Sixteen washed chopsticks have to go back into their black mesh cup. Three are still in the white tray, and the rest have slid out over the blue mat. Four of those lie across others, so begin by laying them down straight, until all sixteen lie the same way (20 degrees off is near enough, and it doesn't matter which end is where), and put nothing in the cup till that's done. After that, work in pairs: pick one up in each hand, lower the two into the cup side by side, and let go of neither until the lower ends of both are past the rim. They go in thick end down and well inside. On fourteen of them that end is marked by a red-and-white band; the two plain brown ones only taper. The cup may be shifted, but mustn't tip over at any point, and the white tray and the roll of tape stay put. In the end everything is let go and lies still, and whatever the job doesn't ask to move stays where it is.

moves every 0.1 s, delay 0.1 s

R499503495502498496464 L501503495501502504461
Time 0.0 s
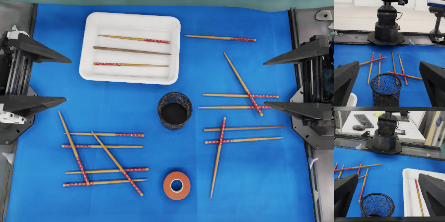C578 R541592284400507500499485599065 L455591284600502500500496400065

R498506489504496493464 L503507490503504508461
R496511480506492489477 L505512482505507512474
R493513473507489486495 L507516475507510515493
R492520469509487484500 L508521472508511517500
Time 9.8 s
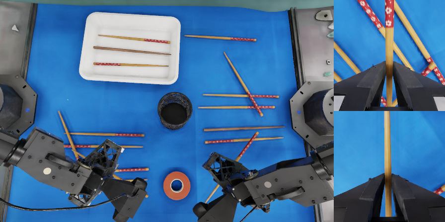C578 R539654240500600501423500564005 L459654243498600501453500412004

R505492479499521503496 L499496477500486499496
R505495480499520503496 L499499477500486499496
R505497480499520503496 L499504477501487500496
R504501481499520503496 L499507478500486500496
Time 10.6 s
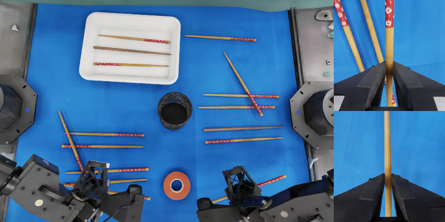C578 R544656228498600500470499595005 L457656230498600500489500401004

R502515490500518502496 L501516486500486500496
R502516493500514502496 L502516489500488500496
R503513495500509501496 L502513491500492499496
R503511498500504501496 L502511492500496499496
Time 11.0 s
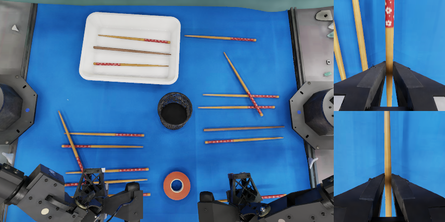C578 R544660225496600499492500600005 L456661226498600500506500400004

R503510500 L501510493
R503510500 L501510495
R503509500 L500511497
R503509500 L501509496
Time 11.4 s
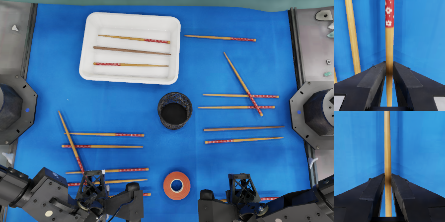C578 R544664224495600499495501600005 L456664225498600499508499400004

R503508500 L501509497
R503506501 L500508498
R503504500 L499505499
R503502501 L499503499
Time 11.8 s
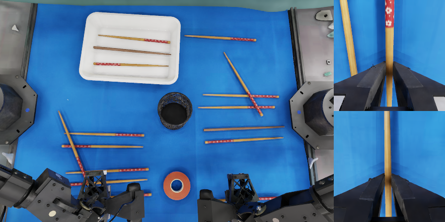C578 R544666224495600499495501600005 L457666225499600499508499400004

R503502501 L499503499
R503502501 L499503499
R503501501 L499503499
R502501500 L499502499
hold
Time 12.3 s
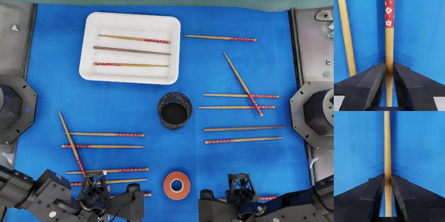C578 R545666224495600499494500600005 L456666224498600500508500400004

hold
hold
hold
R500500500500500500515 L501499500500501500516
R500499500500500500515 L501499500500500500516
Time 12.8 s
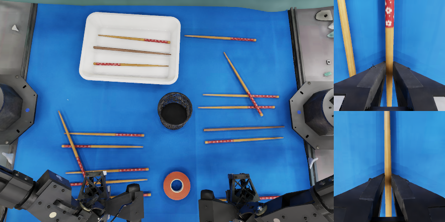C578 R545666224495600500494500600006 L456667224498600500508500400005

R500499499500500500512 L501499499500500500512
hold
hold
hold
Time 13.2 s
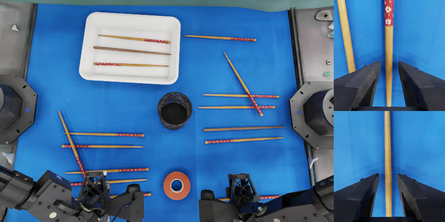C578 R545666224495600500494500600019 L456666224498600500508500400018

hold
R500489500 L501489499
R499478500 L500478500
R499472503 L500476500
R497470506498502502500 L501477500
R499474519498505501500 L498479503499504498500
